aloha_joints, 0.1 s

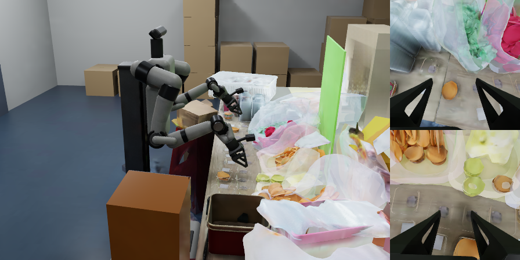R joints 19 17 -2 -136 20 76 13, 473 -193 70, 57 1 -82, 6 -100 3, 64. L joints 24 25 38 -140 27 73 -11, 447 404 141, 69 12 -71, 17 -99 0, 89. Torso joints 634. Base. Camera 404 -1853 833, -9 93 -34, 99 10 0
[0.427, 0.432, 0.670, -2.436, 0.471, 1.277, -0.184, 0.99, 0.333, 0.298, -0.027, -2.367, 0.351, 1.335, 0.228, 0.72, 0.634, 0.000, 0.000, 0.000]

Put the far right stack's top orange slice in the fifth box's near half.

[0.427, 0.432, 0.670, -2.436, 0.471, 1.277, -0.184, 0.99, 0.303, 0.232, -0.059, -2.308, 0.248, 1.323, 0.168, 0.78, 0.634, 0.000, 0.000, 0.000]
